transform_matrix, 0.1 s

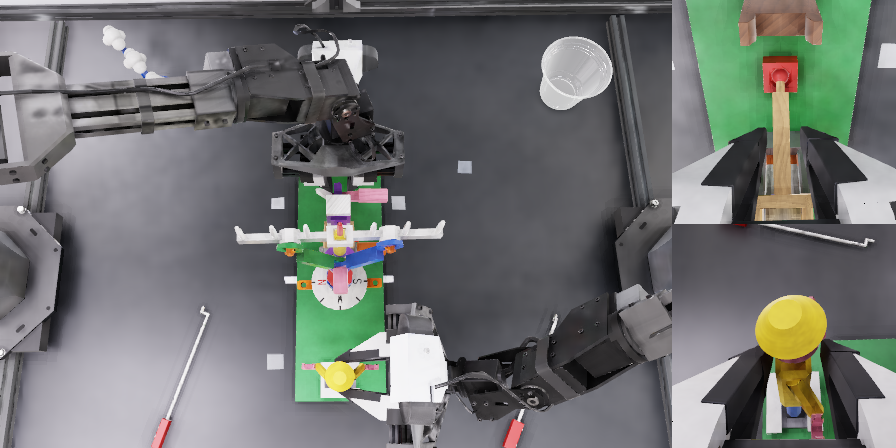R -126 -12 116, 2 87 -49, 100 -3 -1, 26. L 104 -4 91, -11 -1 -99, -1 -100 1, 19. Camera -156 -7 800, 29 1 -96, -1 -100 -1
right matrix: 0.020 1.000 0.020 -0.126 0.494 -0.027 0.869 -0.012 0.869 -0.007 -0.495 0.116; gripper: 0.026
left matrix: 0.994 -0.011 -0.105 0.104 -0.011 -1.000 -0.006 -0.004 -0.105 0.007 -0.994 0.091; gripper: 0.019

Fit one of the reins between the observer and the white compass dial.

right matrix: 0.013 1.000 0.017 -0.128 0.500 -0.021 0.866 -0.029 0.866 -0.002 -0.500 0.123; gripper: 0.027
left matrix: 0.994 -0.012 -0.105 0.104 -0.013 -1.000 -0.006 -0.004 -0.105 0.007 -0.994 0.091; gripper: 0.020
